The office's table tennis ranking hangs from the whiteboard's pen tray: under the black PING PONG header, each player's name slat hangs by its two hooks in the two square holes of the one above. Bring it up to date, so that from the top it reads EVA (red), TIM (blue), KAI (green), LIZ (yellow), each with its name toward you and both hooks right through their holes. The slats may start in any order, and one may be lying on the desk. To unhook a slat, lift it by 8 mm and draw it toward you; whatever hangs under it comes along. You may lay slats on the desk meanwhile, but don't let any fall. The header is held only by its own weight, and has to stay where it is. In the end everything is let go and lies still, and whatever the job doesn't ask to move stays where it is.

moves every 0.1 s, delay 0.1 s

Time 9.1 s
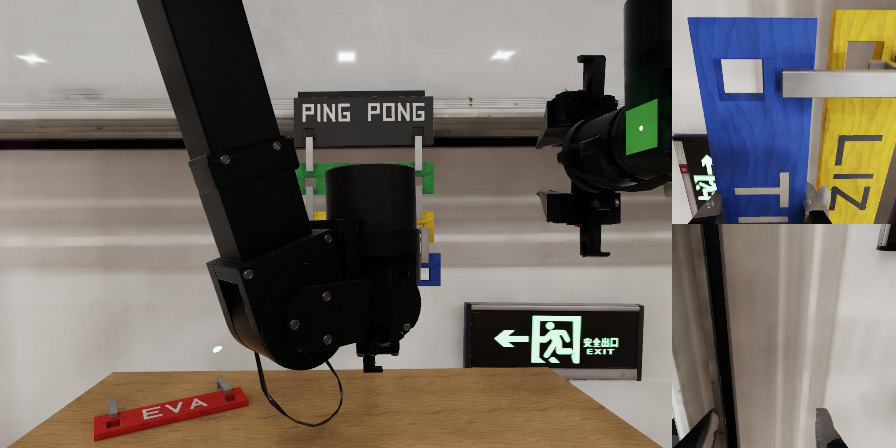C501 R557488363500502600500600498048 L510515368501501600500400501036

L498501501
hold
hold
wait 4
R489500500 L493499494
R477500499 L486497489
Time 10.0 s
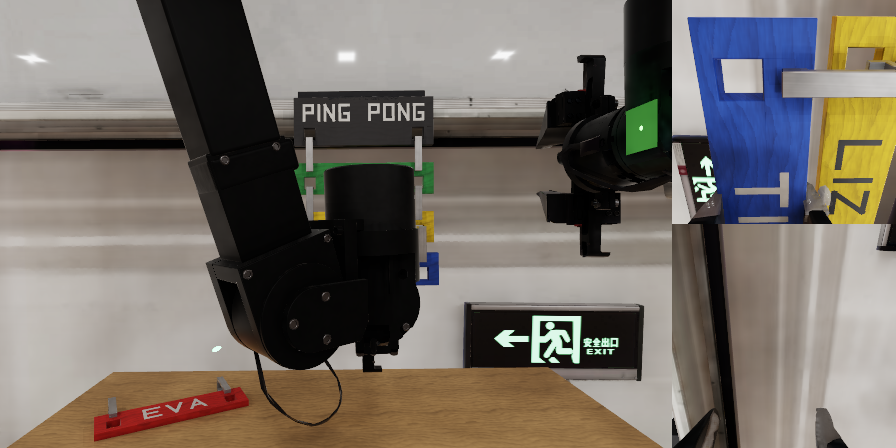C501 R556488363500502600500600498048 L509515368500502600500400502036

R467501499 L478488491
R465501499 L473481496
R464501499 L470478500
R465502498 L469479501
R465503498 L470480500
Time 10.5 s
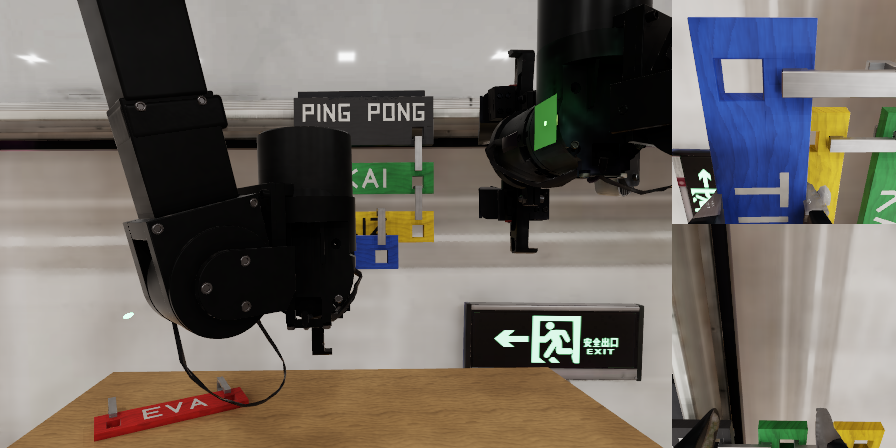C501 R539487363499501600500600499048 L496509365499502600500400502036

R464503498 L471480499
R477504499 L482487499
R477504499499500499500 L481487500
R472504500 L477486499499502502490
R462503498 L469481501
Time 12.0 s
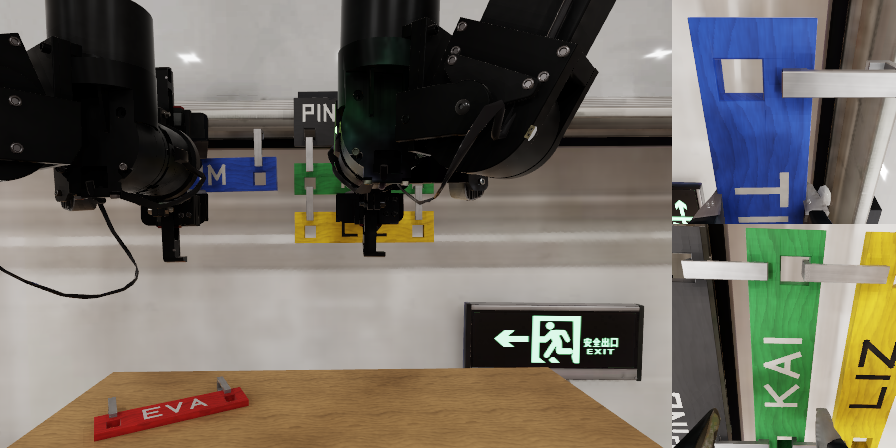C501 R509487363499500600500600500048 L465489364499500600499400500036

R500504504 L496499499
R500505504 L496498499
R500505504 L496498500
R499505503 L497500500
R499503502
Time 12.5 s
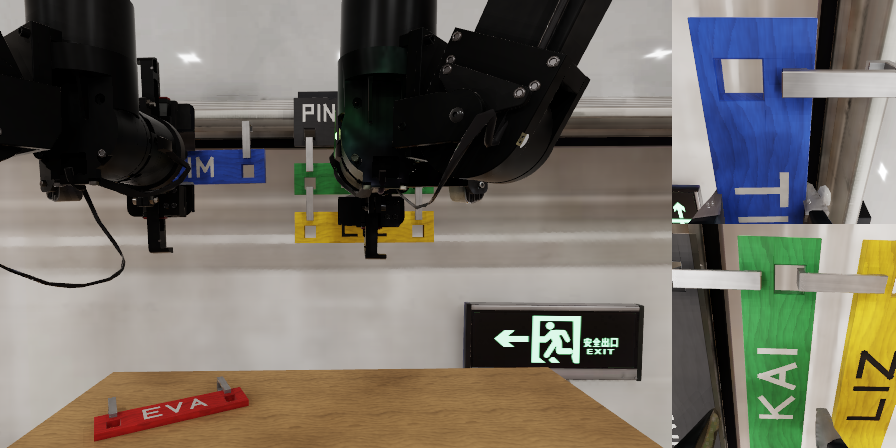C501 R510488365501501600500600499048 L462487364499500600499400500036

R499503501 L502503500
R499503501 L503502500
R499503501 L502502500
R499503501 L502501500
R500502501
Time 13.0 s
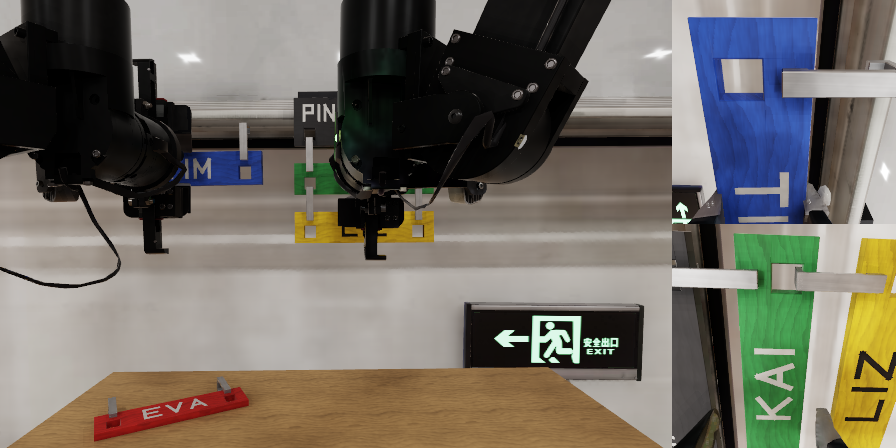C501 R510488365500501600500600499048 L462487364500501600499400501036

hold
hold
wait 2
R500500508
R501500515
R501501513
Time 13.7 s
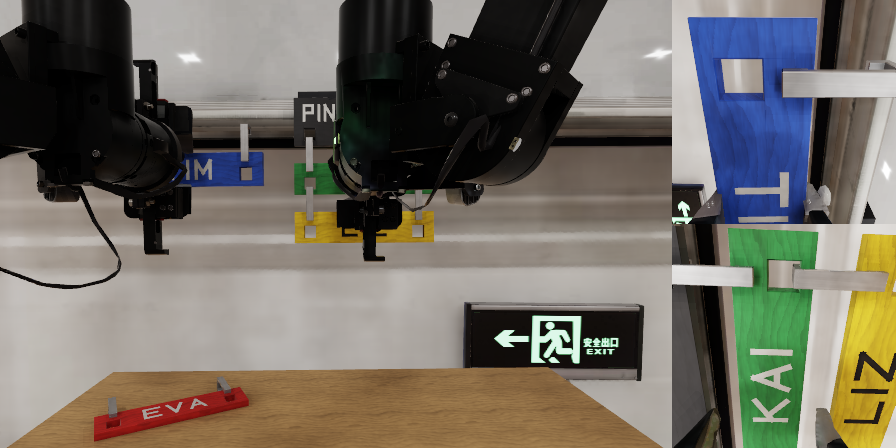C501 R509489367500501600501600499048 L462487364500502600500400502036

R501501511
R499501510
R499500511
R500500508
R500500505499501501494
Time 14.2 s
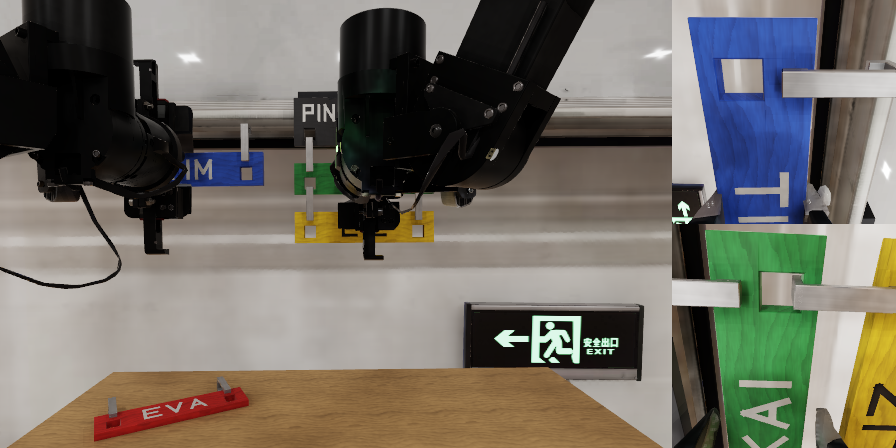C501 R509489372500502600501600498048 L462487364500501600500400501036

R500499503500501501494
R500500501500501500477
R501500500500500500480
R501500500500500500487
R501500500500500500487
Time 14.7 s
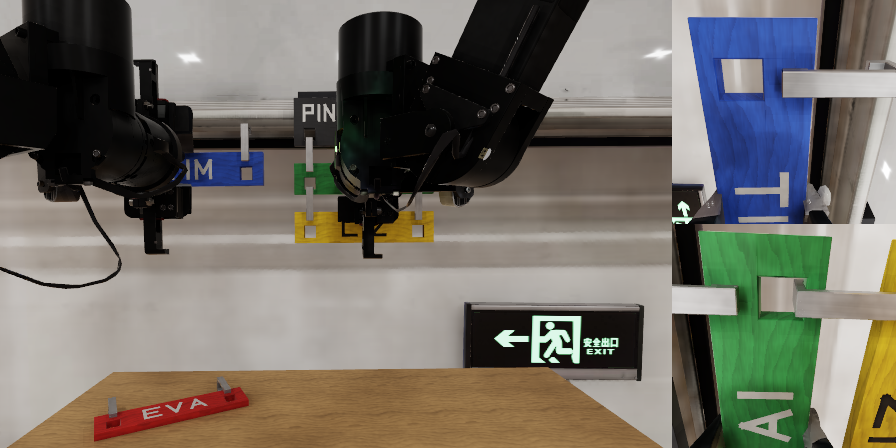C501 R510489374500502600501600498036 L462487364500501600500400501036

R501499500500501500487
R501495499
R501490499
R500491499
R500492499
R500493499
R500493500
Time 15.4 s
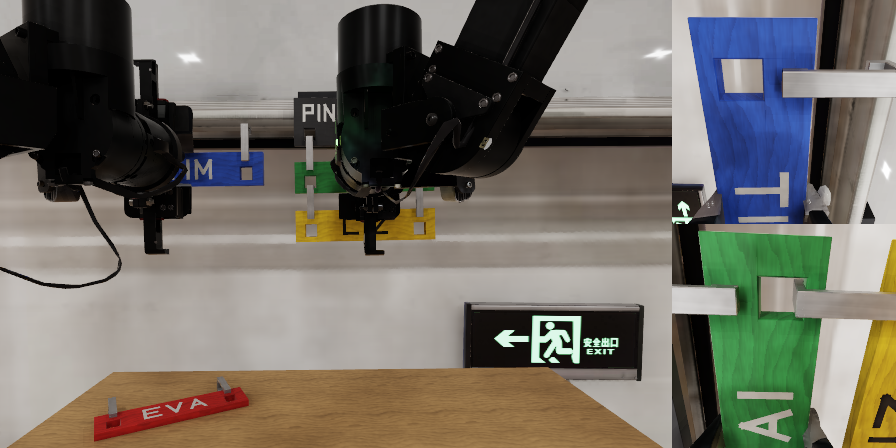C501 R510489374500503600502600497036 L462487364500501600500400501036

R500494500
R500494499
R500494499
R500495500
R500497500
hold
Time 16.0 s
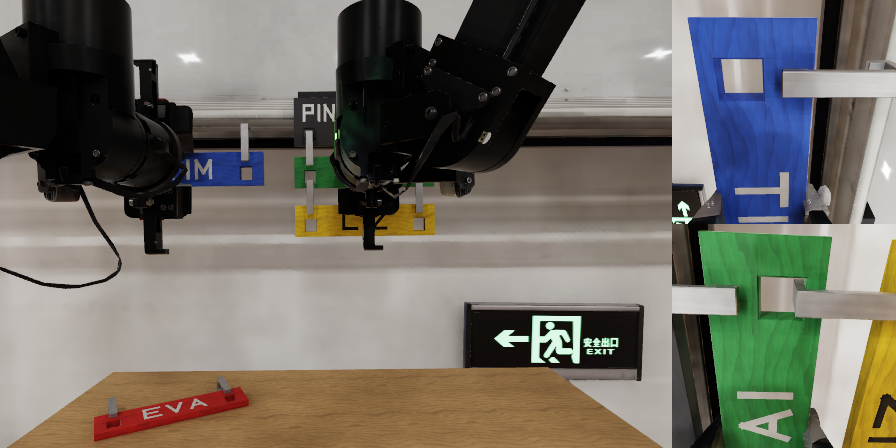C501 R510487374501503600502600497036 L462487364500501600500400501036

hold
R499499500
R499499500
R499499498
R499500496
R500500494
R500501492
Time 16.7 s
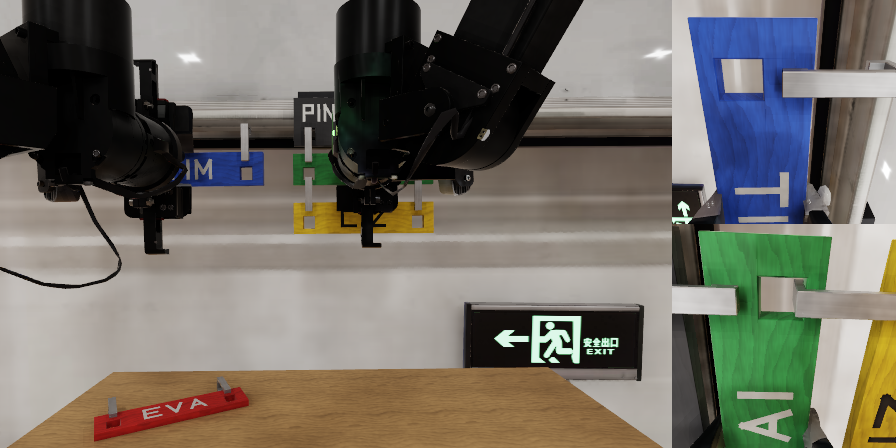C501 R509486373501502600501600498036 L462487364500501600500400501036

R500501493
R500501493
R501502492
R501502493
R500503496
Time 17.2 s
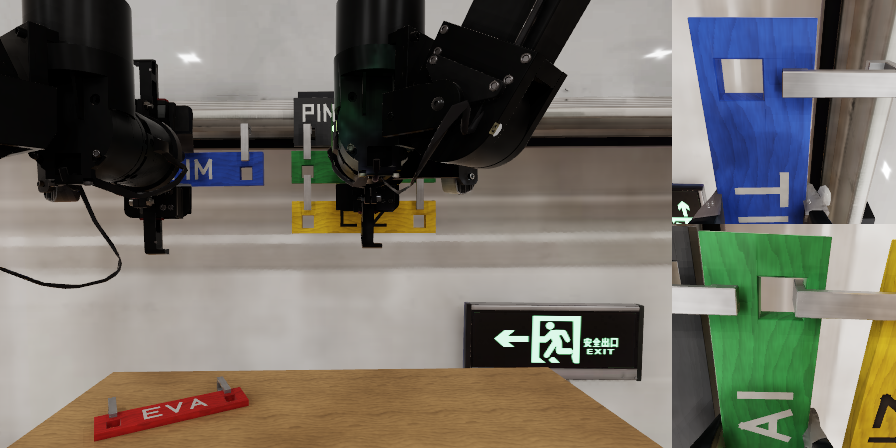C501 R509486370501502600501600498036 L462487364500501600500400501036

R500502498
R500502499
R501502499
R501502499
R500503499
R500502500
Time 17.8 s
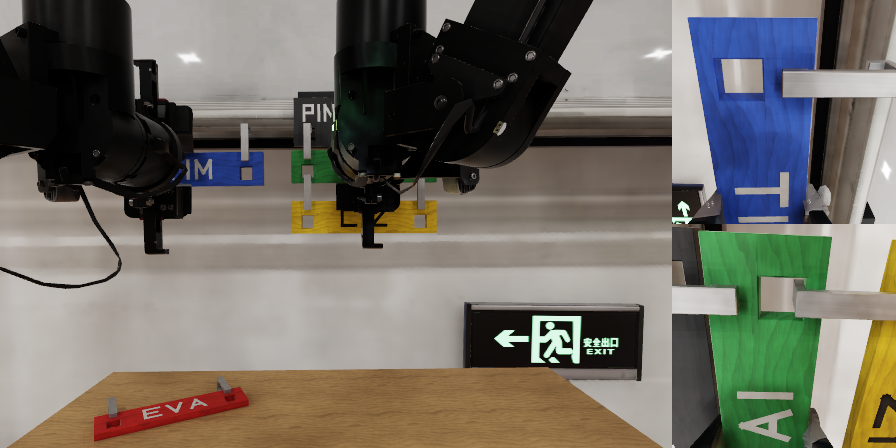C501 R509486369501502600501600498036 L462487364500501600500400501036

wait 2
R504502496
R508502493
R517502492
R525503492
R532507495 L509500500
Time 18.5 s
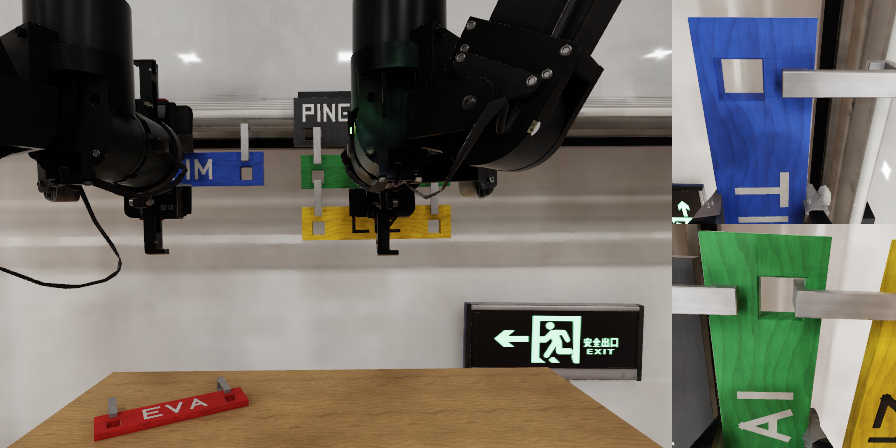C501 R514488366501503600502600497036 L462487364500501600500400501036

R534508498500499501490 L518500499
R529506499 L519501499
R528506499 L523502498
R529508499500498501490 L530502498
R532509499 L537502498
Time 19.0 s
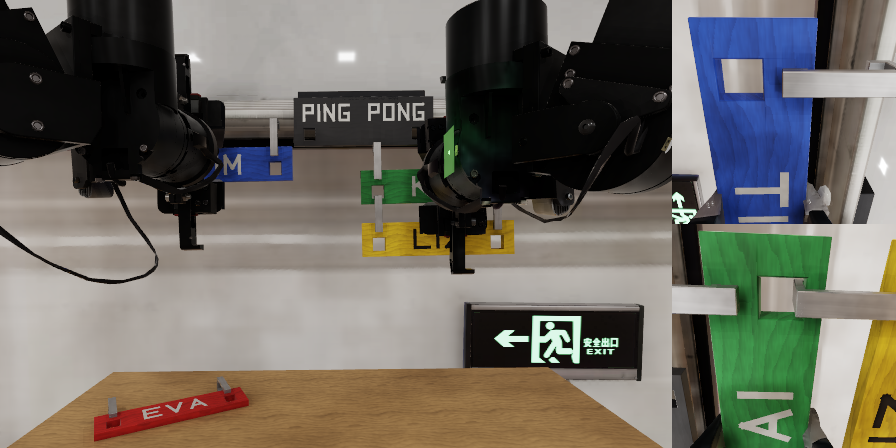C501 R530493364502504600503600496036 L472486364501500600499400500036

R532508499 L536502498
R530508498 L535503498
R529507498500498502490 L535503498
R518503499 L522503499
R515502500 L523503498
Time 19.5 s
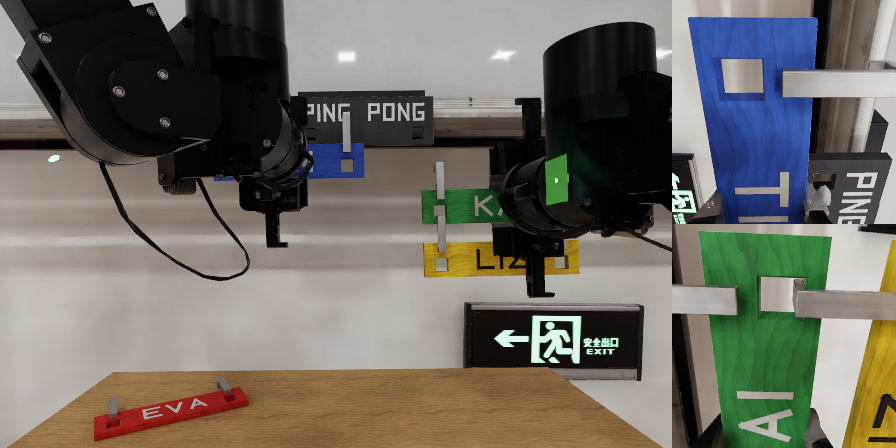C501 R546498364502506600503600494036 L490486363502500600499400500036

R515504499 L528503498
R519505499 L533503497499500501490
R514504500 L525503498
R510504500 L517504501
R508503500 L515505503
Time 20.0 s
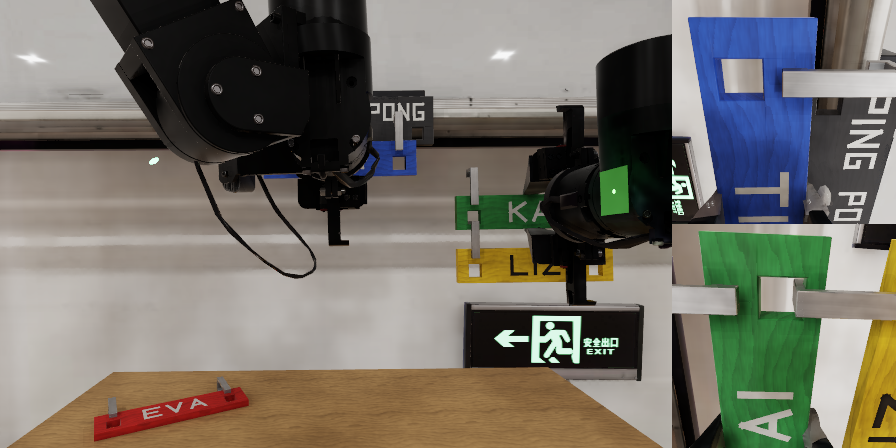C501 R554499363501505600502600495036 L503485362502500600499400500036

R507503500 L514505503
R505502500 L511504502
R504503500 L509503502
R503502500500499500490 L506504501
L503505503
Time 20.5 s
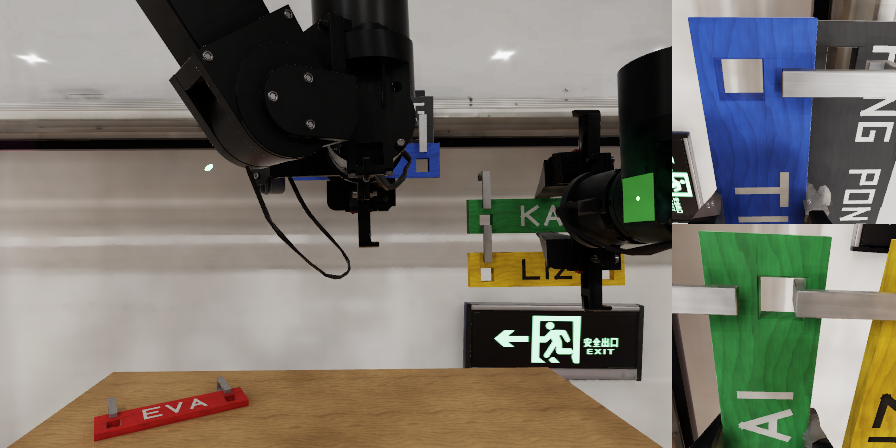C501 R557500363501505600502600495036 L509486364502500600499400500036

L501505506
L500505508
L499505508
L499505505
L500504502
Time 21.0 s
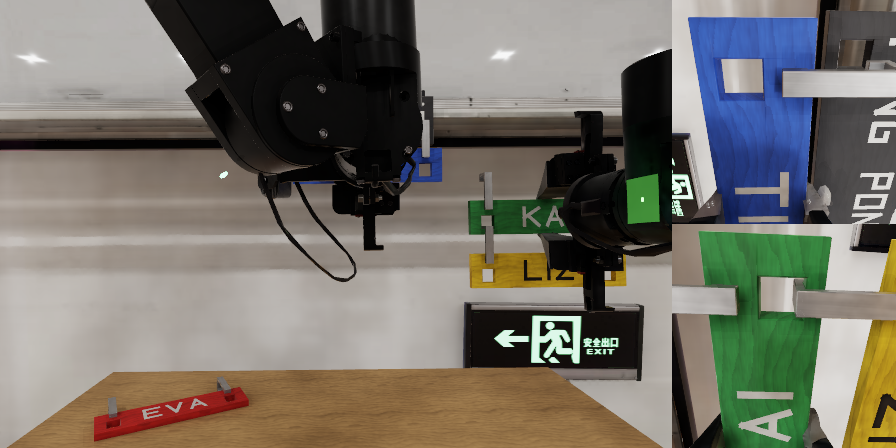C501 R557501363500505600502600495036 L510487366501501600500400501036

L501503501
L501502501
L501502500
L500502500
hold
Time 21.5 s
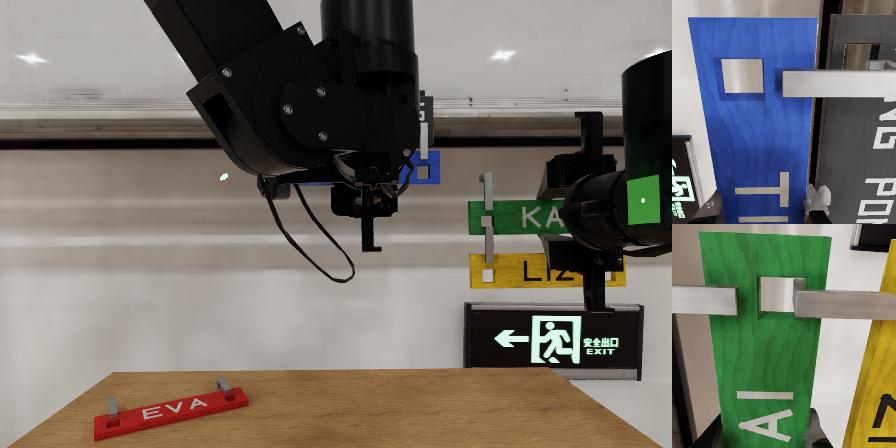C501 R557501363500505600502600495036 L510487366501501600500400501036

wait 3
L500500501
L499500502
L499500504
L499499505500500499490
L500499506
L500499507
L500499509
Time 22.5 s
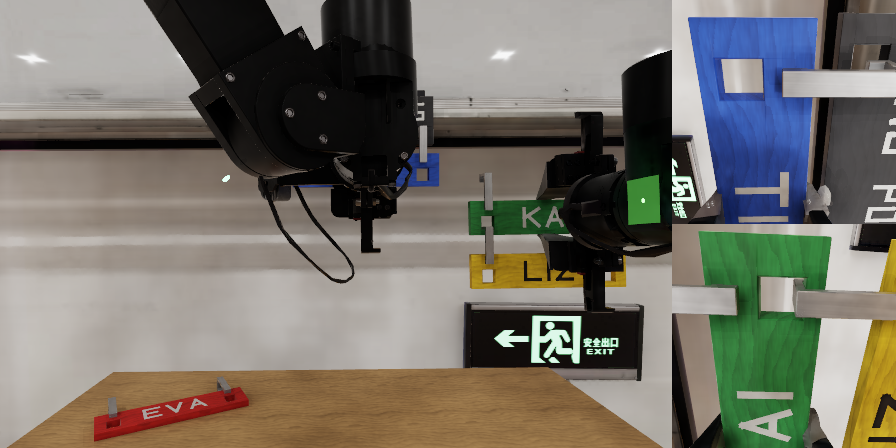C501 R557501363500505600502600495036 L509488368501501600500400501036

L500499509
L500499509
L500499509
L500499506
L500499505
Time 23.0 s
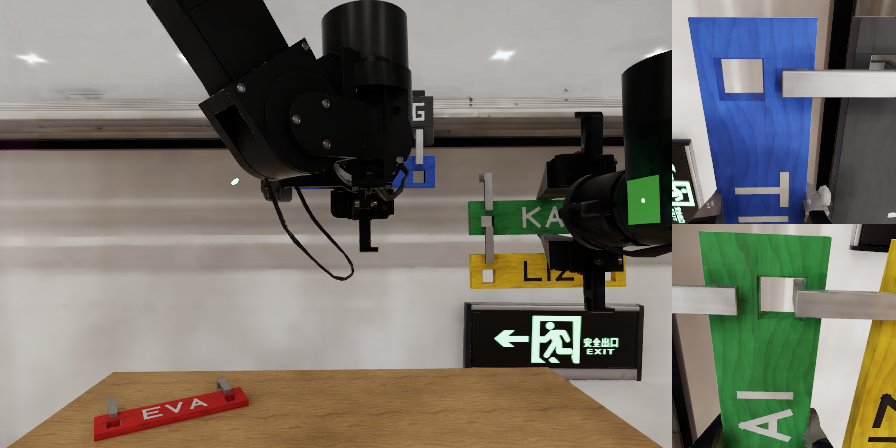C501 R557501363500505600502600495036 L509488372501501600500400501036

L500499505
L500500504
L500501502
L500503501
L500504500
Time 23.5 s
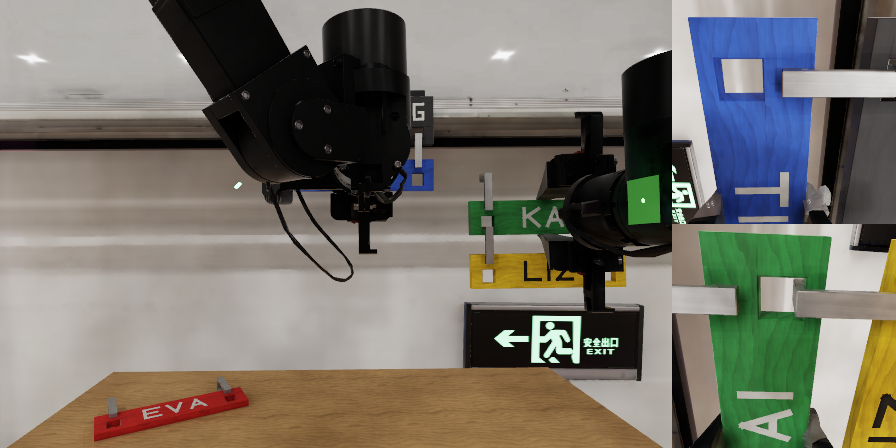C501 R557501363500505600502600495036 L509489374501502600501400502036

hold
hold
hold
hold
L499500500500500499514
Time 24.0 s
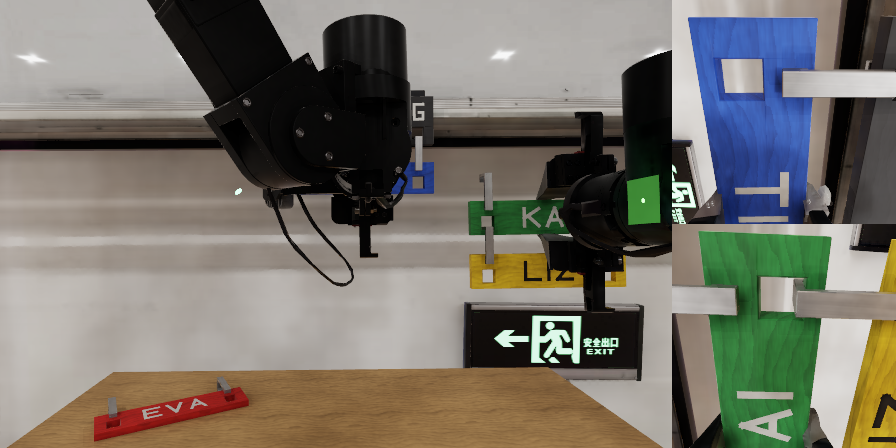C501 R557501363500505600502600495036 L509489374501501600500400501036

L500500500500500499511
L500500500500500499508
hold
hold
hold
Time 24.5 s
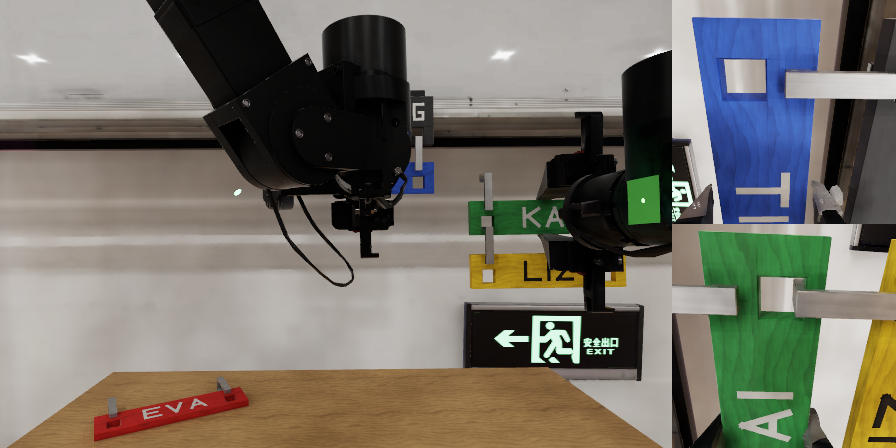C501 R557501363500505600502600495036 L509489374501501600499400501046

L500498497
L500497494
L499497485
L499495476
L490503478493497497511
L482512484486495496511
L475521491482494496507
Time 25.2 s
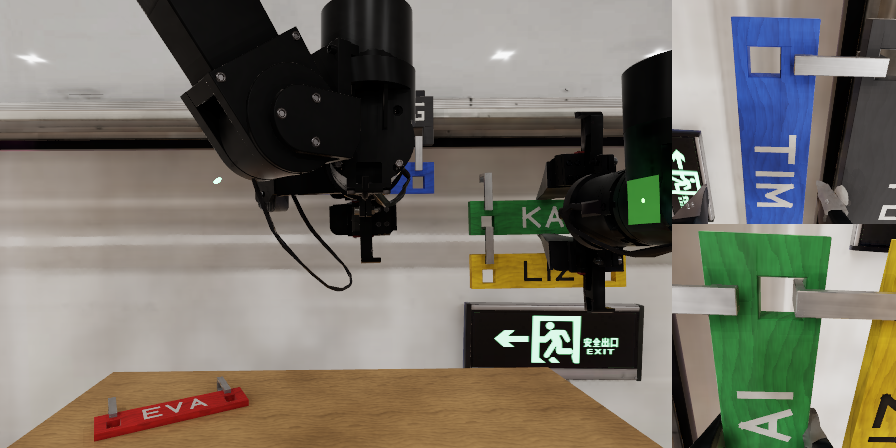C501 R557501363500505600502600495036 L508491366501507600498400507053

L473527495480494496500
L473528497479494496500
L474527496479494495500
L475526496480494495500
L475525495480494495500
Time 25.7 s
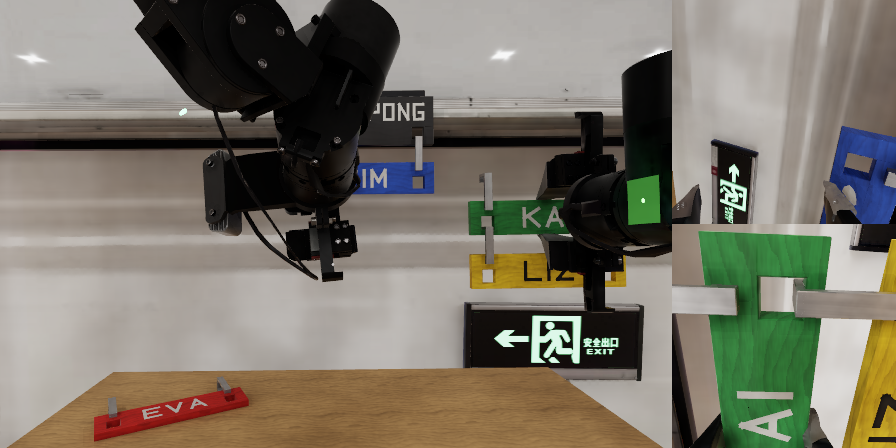C501 R557501363500505600502600495036 L496502364493537593489407536057

L476524495480494495500
L475524495479494495500
L475524494479494495500
L474523494479494496500
L475523493480495496500
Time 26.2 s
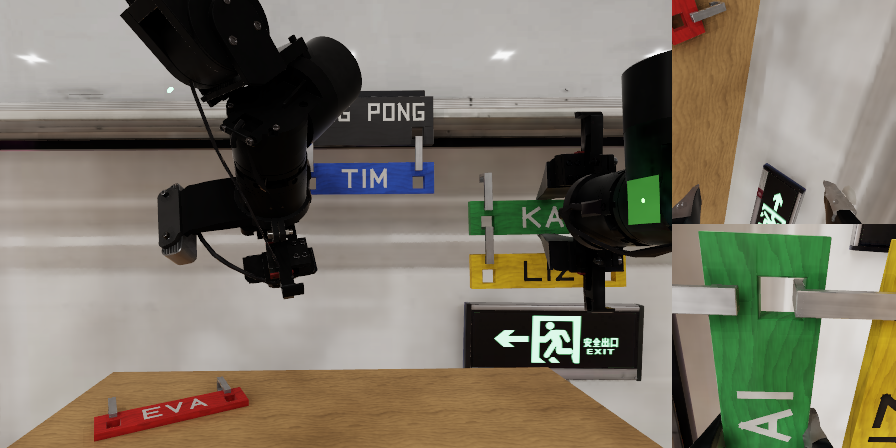C501 R557501363500505600502600495036 L486513363490562578478423559057

L476524493480495496500
L476525492479495496500
L475526493479495496500
L475526492479495496500
L475526492479495497500
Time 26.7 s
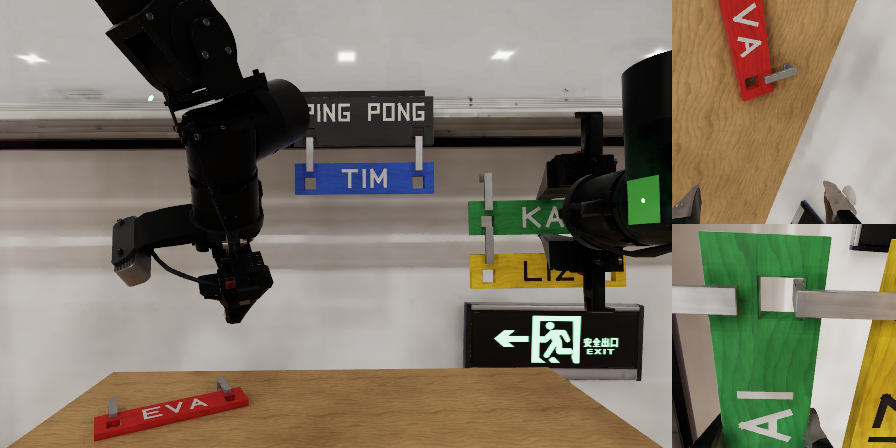C501 R557501363500505600502600495036 L475523361490583554466446577057

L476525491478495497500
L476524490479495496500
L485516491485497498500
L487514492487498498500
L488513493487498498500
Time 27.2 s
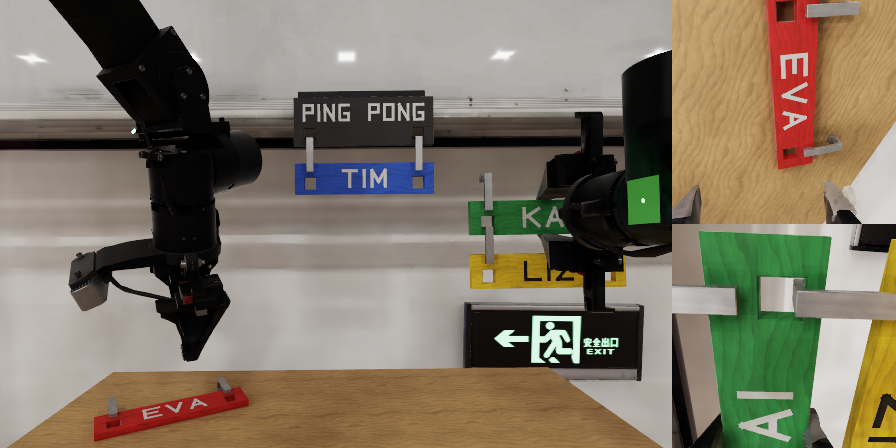C501 R557501363500505600502600495036 L464534359493596526456474586057

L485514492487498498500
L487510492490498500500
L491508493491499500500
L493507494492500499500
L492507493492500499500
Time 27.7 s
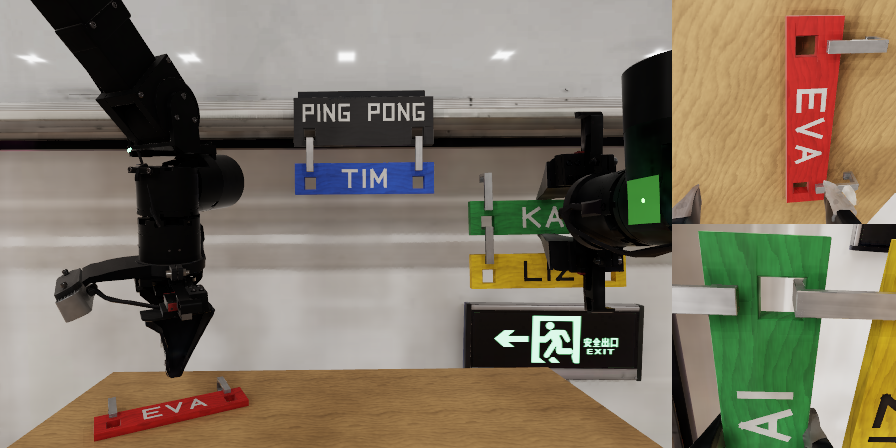C501 R557501363500505600502600495036 L459539358496599513452487587057

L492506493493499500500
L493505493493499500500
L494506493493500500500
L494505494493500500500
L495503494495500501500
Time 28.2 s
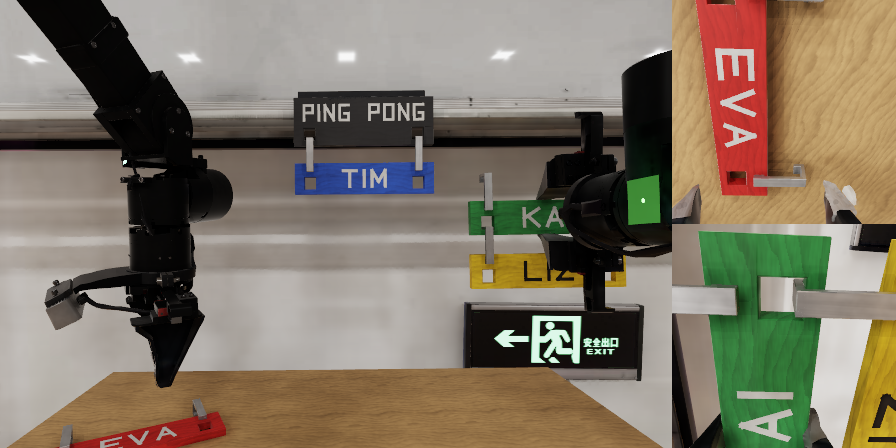C501 R557501363500505600502600495036 L457542358498600505450494586057

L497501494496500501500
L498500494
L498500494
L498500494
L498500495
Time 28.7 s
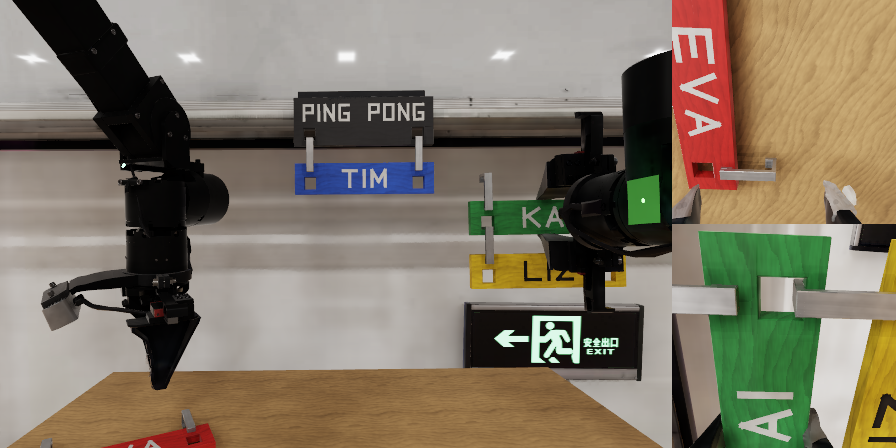C501 R557501363500505600502600495036 L456542358498600503449496586057

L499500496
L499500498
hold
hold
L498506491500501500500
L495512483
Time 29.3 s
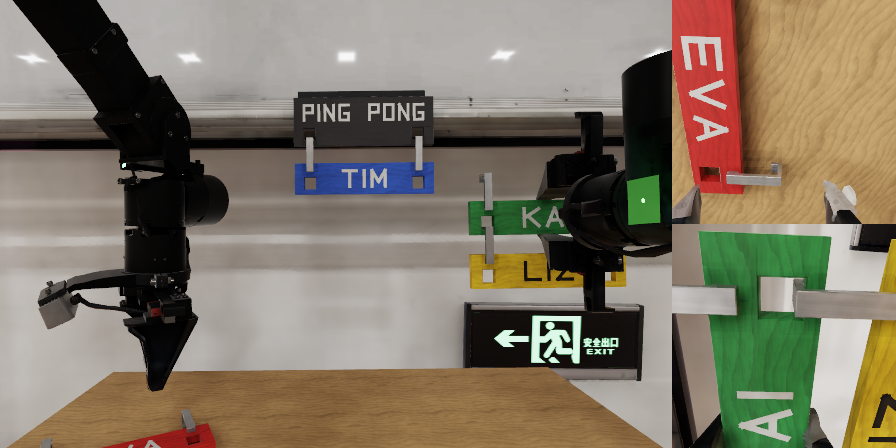C501 R557501363500505600502600495036 L456542357497600501449497586057

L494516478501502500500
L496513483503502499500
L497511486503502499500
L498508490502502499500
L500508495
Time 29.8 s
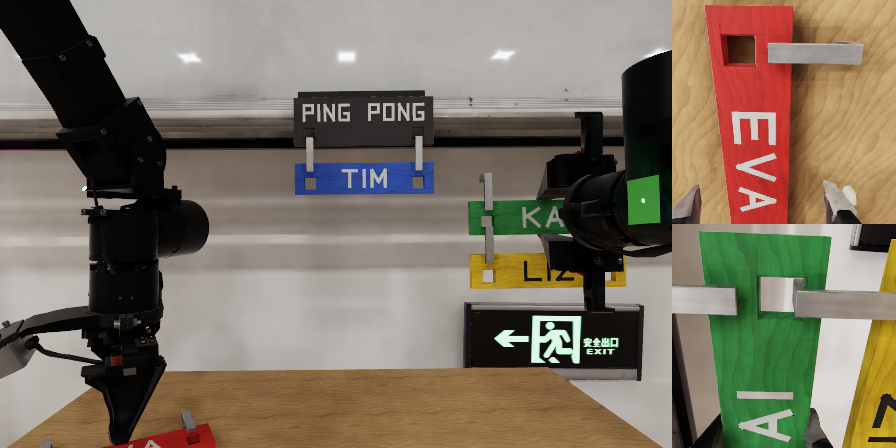C501 R557501363500505600502600495036 L452550346497600500451499587057

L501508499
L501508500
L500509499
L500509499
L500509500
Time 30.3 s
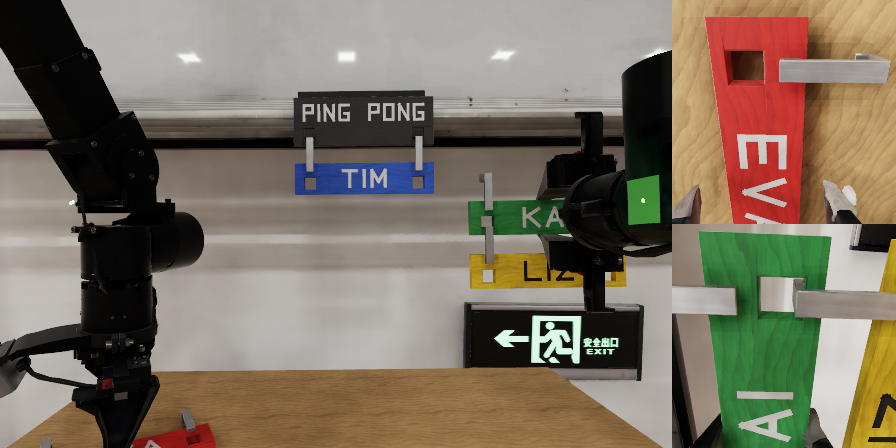C501 R557501363500505600502600495036 L452553344497600501452498588057

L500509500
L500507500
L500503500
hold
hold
